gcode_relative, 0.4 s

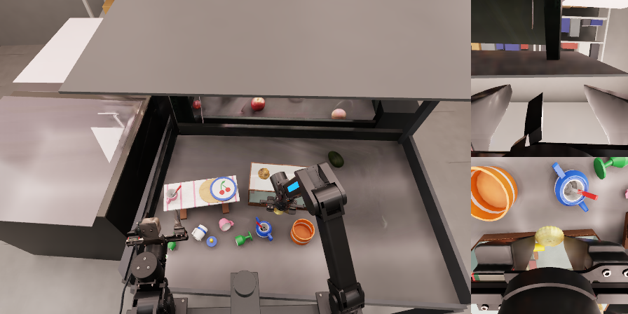R 381 -142 156, 17 2 -99, 17 99 4, 41. L 245 260 455, 99 5 -11, -5 100 -3, 84. Camera -84 30 1219, 57 0 -82, -3 -100 -2

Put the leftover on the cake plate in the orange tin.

T1 G91 G1 X-20.2 Y-39.4 Z-13.5 A-0.1 B3.6 C-7.0 S28.9
